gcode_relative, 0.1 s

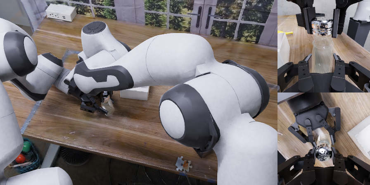R 474 209 121, -1 -1 -100, 82 -57 0, 31. L 477 210 45, -22 -93 -31, -97 23 0, 41. Camera -115 -61 1003, 58 14 -80, 23 -97 0

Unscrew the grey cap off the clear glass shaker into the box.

T1 G91 G1 X0.8 Y0.4 Z2.6 A-0.1 B-0.1 C0.0 S15.9
T2 G91 G1 X0.0 Y0.0 Z0.0 A0.0 B0.0 C0.0 S25.4
